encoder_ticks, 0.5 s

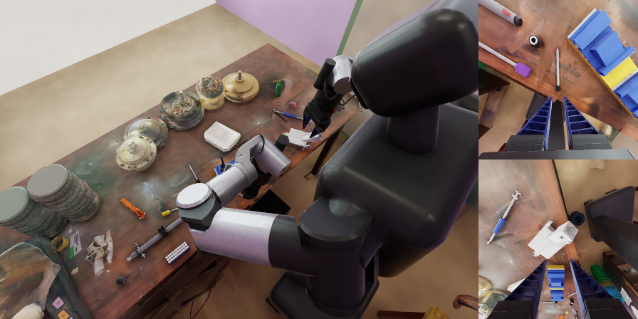R joints -12 -57 9 -126 -61 94 60, 282 -273 113, 7 7 -100, -93 37 -4, 50. L joints -66 37 -78 -112 51 88 -28, 294 76 55, 20 10 -98, 43 -90 0, 26. Camera 49 386 910, 37 -39 -85, -72 -69 0
1912,1394,2155,617,1358,3118,2736,50,1298,2474,1157,771,2626,3044,1725,26

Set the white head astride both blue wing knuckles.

1928,1372,2160,610,1367,3119,2977,49,1298,2474,1157,771,2626,3044,1725,26
